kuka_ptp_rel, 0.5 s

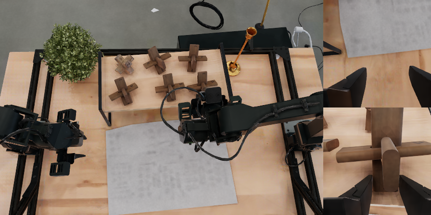R joints 5 100 76 -58 51 83, 113 -115 165, 78 12 -62, 13 -99 -2, 28. L joints -11 50 43 -54 -5 -10, -33 248 146, 0 -48 -88, -100 2 0, 45. Camera -201 26 926, 35 -2 -94, -2 -100 1

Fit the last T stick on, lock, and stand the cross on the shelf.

R: PTP_REL {A1 0.06, A2 0.07, A3 0.01, A4 0.38, A5 0.71, A6 0.26}
R: GRIP(0.0)
L: GRIP(46.3)
